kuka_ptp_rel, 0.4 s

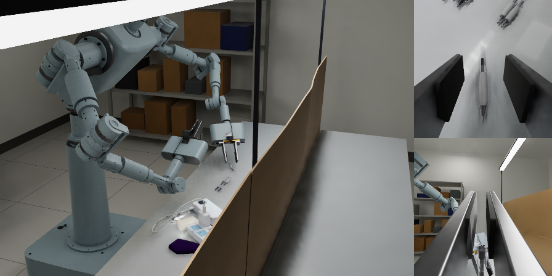R joints 5 56 -8 -79 32 -67 24, 388 -84 297, 9 88 46, 99 -10 1, 9. L joints -6 38 9 -109 -31 19 -23, 431 209 46, 34 -62 -71, -87 -49 0, 42. Camera 1001 -1676 867, -32 88 -34, 94 34 0

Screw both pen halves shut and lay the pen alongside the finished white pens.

R: PTP_REL {A1 -0.06, A2 1.01, A3 0.93, A4 -2.60, A5 -3.12, A6 8.52, A7 2.73}
R: GRIP(3.5)
L: PTP_REL {A1 -0.25, A2 0.01, A3 0.15, A4 -0.02, A5 -0.28, A6 0.06, A7 0.07}
L: GRIP(42.3)
